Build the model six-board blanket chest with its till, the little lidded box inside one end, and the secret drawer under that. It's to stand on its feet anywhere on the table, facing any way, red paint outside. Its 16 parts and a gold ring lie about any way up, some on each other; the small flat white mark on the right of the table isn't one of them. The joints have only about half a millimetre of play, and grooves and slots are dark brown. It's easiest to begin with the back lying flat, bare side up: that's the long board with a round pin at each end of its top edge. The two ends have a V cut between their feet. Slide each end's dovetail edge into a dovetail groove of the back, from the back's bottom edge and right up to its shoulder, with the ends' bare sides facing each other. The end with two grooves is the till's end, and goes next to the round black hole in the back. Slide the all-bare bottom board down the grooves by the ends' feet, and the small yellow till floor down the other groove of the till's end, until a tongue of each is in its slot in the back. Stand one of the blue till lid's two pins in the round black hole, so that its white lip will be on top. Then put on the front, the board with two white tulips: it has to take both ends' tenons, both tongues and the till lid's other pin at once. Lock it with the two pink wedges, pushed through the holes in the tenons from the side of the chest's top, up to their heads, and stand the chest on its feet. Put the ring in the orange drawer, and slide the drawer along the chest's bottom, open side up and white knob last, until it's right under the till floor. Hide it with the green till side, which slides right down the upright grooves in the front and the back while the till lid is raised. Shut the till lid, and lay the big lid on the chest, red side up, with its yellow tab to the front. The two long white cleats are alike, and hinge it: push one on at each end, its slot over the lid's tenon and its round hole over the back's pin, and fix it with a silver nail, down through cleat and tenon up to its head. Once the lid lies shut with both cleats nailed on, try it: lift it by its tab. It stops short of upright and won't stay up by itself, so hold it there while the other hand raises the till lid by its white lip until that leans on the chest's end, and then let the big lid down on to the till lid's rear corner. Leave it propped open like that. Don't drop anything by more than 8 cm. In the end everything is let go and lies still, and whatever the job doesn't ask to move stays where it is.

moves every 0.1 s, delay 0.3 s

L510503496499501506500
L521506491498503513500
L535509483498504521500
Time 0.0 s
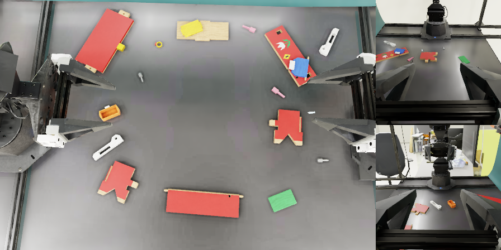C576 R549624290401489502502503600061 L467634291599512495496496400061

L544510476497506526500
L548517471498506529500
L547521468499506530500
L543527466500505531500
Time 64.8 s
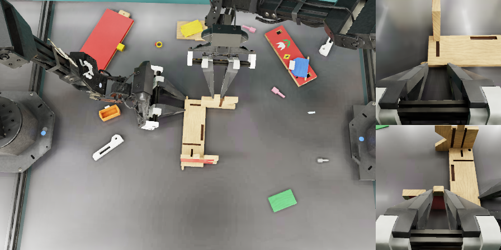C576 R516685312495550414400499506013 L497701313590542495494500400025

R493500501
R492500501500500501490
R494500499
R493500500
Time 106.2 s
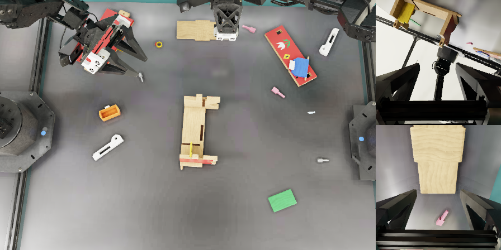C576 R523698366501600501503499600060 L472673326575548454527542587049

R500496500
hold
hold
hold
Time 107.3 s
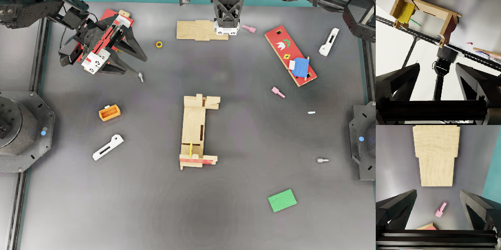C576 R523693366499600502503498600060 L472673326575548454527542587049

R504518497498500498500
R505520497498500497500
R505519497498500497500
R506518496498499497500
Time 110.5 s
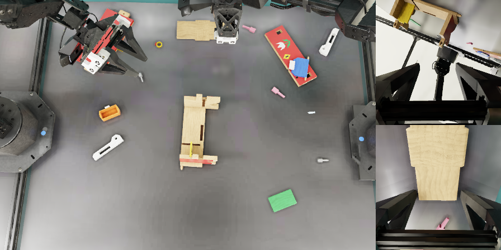C576 R524703366500600500503500600060 L472673326575548454527542587049

R499499500500500500460
R499499500500500500460
hold
hold
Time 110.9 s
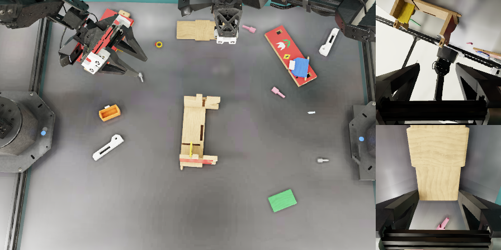C576 R524703366500600500503500600051 L472673326575548454527542587049

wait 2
R498491497499501501490
R498482493498503502490
R494477482493507505490
R491472473490511508490
R488465459484517511490
R487461448480521513490
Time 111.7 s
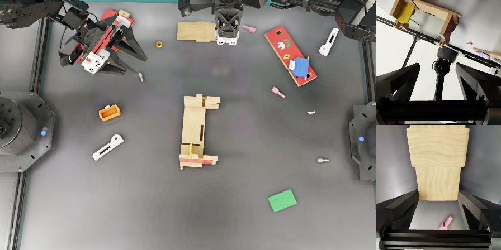C576 R524703364501600497506503600051 L472673326575548454527542587049

R485454439475525514490
R484449434471526514490
R486449435467528513490 L506501504510504498472
R488453439463530512490 L513503509520509497472
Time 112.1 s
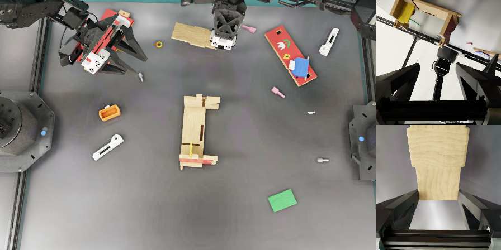C576 R520693350487597478526525593051 L472673326575548454527542587049

R492465454462532509490 L525501516534517495484
R495474468462532506490 L534499519543522493500
R498482485468530504490 L541493521548524492500
R499486494473526502490 L544489522549524491500
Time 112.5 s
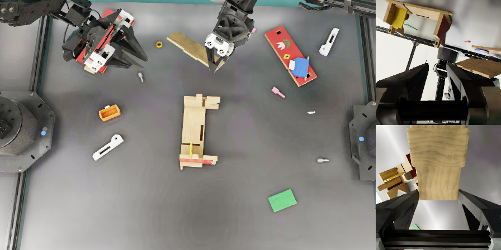C576 R515679328462578450549563561051 L475673329573553457534527590023

R500490498481519502490 L543485519544522491500
R500492500487514502490 L541484516538519492500
R500491501493508502490 L532492508525512495500
R501493501497504501490 L525501502514507497500
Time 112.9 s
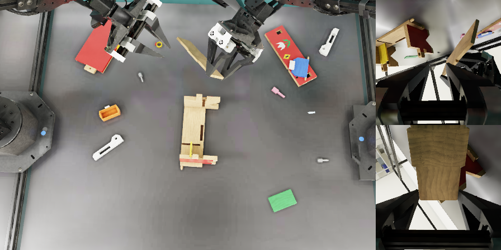C576 R514675321442556441561578514051 L488672336569566470558473577022

R501494501 L515503499506503499500
R501495501 L508499499503502499500
R502495501 L505496499503501499500
R501494501 L504496500503502499500
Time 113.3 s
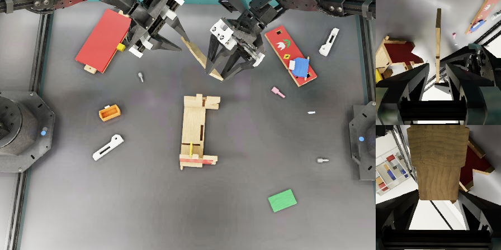C576 R514674321436551442561579502051 L497671339569569479565452559022

R501496501 L504496499503502499500
R501498501 L504495499502501498500
L503496498
L502496499
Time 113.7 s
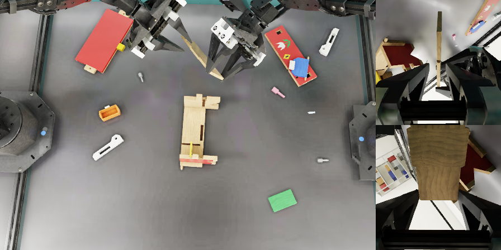C576 R514673321436550442561580502051 L498672339569569479565452558022

L501498500
hold
L501498500
L501498500
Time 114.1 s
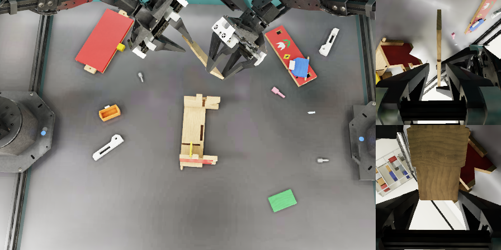C576 R514673321435550443560580501051 L499671339570569479566451557022

L500498500
L500498501
hold
L502501500
L504503499501500500500
L505504499
L506507498
L506509498
L506511499
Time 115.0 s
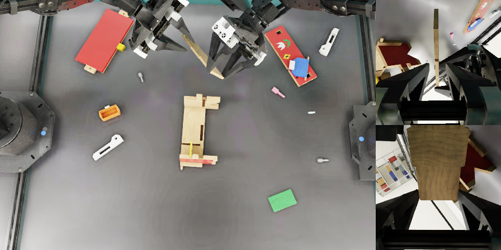C576 R514673321435550443560580502051 L500671339570568480565449557022

L506511499
L506512498
L505512498
L505511498
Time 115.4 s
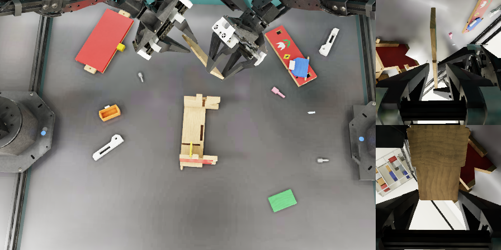C576 R514673321435550443560580502051 L502672338571568481565448556022

L506512498
L505511498
L503509499
L501507499
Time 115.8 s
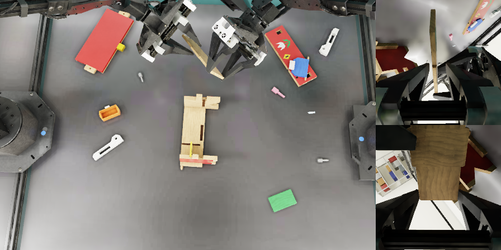C576 R514673321435550443560580502051 L503673338571568481565448556022

L500507500
L500507500
L500506500500500501478
L500505500500501501478
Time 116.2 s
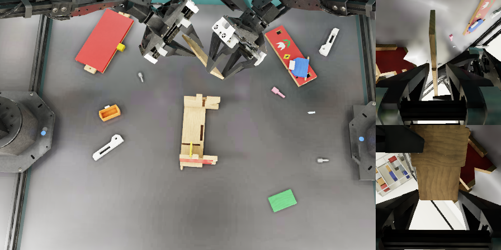C576 R514673321435550443560580502051 L505675337571568481565448556022

L500502500500501500492
L499503499500500500495
L499502500500500501495
L499502499499500501495
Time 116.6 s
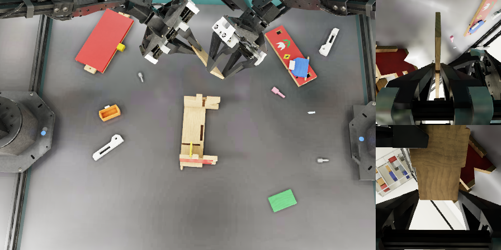C576 R514673322435550443560580502051 L505676338570568481565449556006

hold
L499502500
L499502500
hold
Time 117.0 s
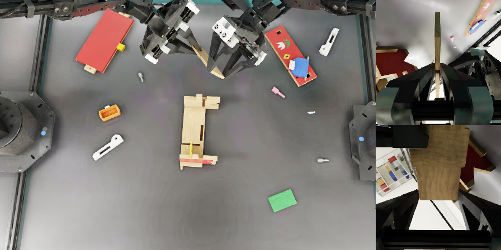C576 R514673322435550443560580502051 L505676338570568481565448556006

hold
hold
hold
hold
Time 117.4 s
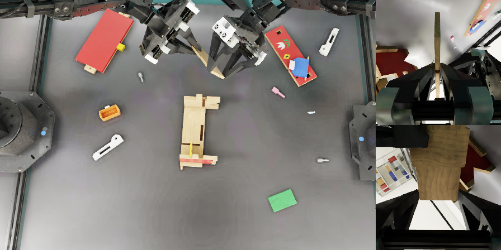C576 R514673322435550443560580502051 L505676338570568481565449556006

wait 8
R500499500500500500514
R500500500500500500511
R500500499500500500509
L501497500
R501502499 L500497499
